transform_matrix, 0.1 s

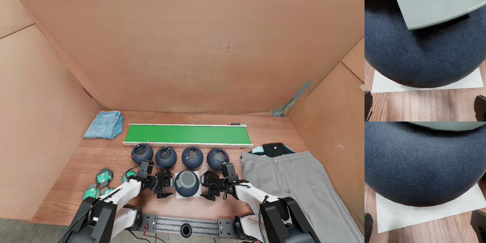R 180 -77 41, 12 76 -64, 99 -5 12, 93. L 177 94 46, 15 -75 -64, -99 -9 -13, 93. Camera -46 13 850, 64 5 -76, 6 -100 -1
right matrix: -0.059 0.991 0.119 0.180 0.651 -0.052 0.758 -0.077 0.757 0.123 -0.642 0.041; gripper: 0.093
left matrix: -0.038 -0.987 0.154 0.177 -0.652 -0.093 -0.752 0.094 0.757 -0.129 -0.640 0.046; gripper: 0.093

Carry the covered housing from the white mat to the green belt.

right matrix: -0.053 0.991 0.121 0.181 0.651 -0.057 0.757 -0.064 0.757 0.119 -0.642 0.043; gripper: 0.094
left matrix: -0.040 -0.987 0.155 0.179 -0.653 -0.092 -0.752 0.082 0.756 -0.132 -0.641 0.045
